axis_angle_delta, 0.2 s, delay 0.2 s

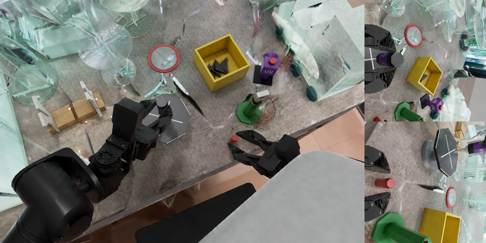R 296 -162 31, 74 36 -56, 44 -90 1, 35. L 424 8 173, 55 -63 -55, -75 -66 0, 27. Camera 171 56 836, 28 -12 -95, -38 -92 0

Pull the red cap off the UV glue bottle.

right gripper: 3.6
left position: -0.1 0.0 -1.2; rotation: -0.07 0.99 -0.14 0.4; gripper: 0.0
